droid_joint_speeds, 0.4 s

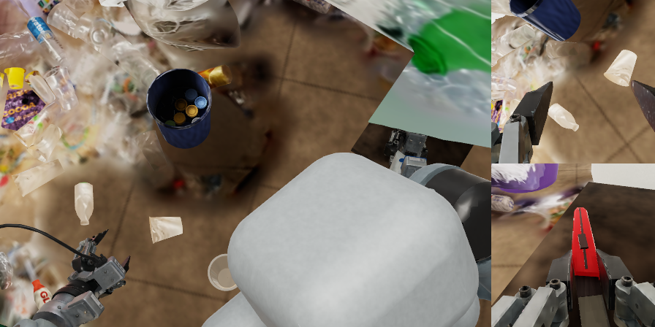R joints -109 73 33 99 37 20 40, 204 -521 174, 56 -71 -42, -78 -63 1, 21. L joints 0 -13 81 -111 -11 -6 7, 364 161 273, 38 -65 -66, -87 -1 -49, 70. Camera 23 107 1484, 24 -20 -95, -64 -77 0

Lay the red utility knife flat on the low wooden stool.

[-0.02, -0.05, 0.09, -0.15, 0.17, 0.10, -0.17, 0.93, 0.00, 0.00, 0.00, 0.00, 0.00, 0.00, 0.00, 0.31]
